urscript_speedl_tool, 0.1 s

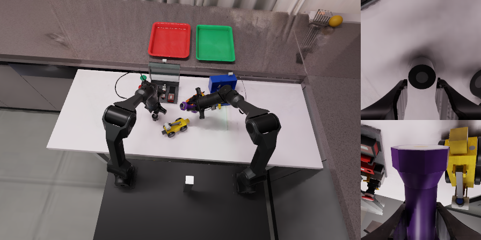R 65 858 515, -74 66 8, 11 23 -97, 30. L -121 923 520, 0 100 2, 86 1 -52, 30. Camera 995, 2 89 46, 100 -2 0

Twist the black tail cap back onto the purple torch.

speedl(in_tool([0.000, 0.000, 0.000, 0.00, 0.00, 0.00]), a=5) # right
rq_move(255) # right
speedl(in_tool([0.006, -0.001, 0.003, 0.02, 0.01, 0.00]), a=5) # left
rq_move(179) # left
